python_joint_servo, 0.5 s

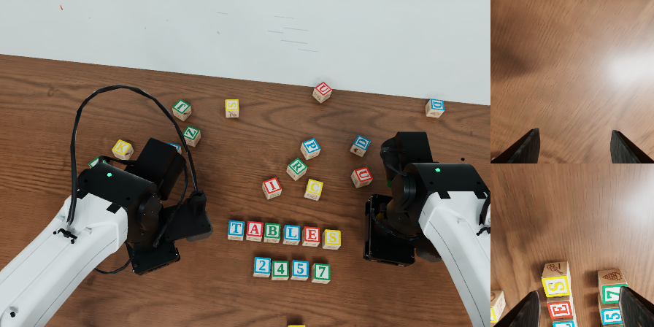R joints 7 108 87 -67 -1 100, 355 -206 110, 2 1 -100, -100 6 -2, 50. L joints -18 99 74 -63 1 45, 304 157 107, 2 -2 -100, -88 -47 -1, 49. Camera 134 9 777, 46 3 -89, 11 -99 3
right.servo_j([0.131, 1.881, 1.511, -1.171, -0.024, 1.743])
right.gripper.move(0.050)
left.servo_j([-0.311, 1.736, 1.300, -1.107, 0.021, 0.794])
left.gripper.move(0.049)

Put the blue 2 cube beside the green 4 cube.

left.servo_j([-0.198, 1.686, 1.259, -1.130, 0.006, 0.814])
left.gripper.move(0.050)
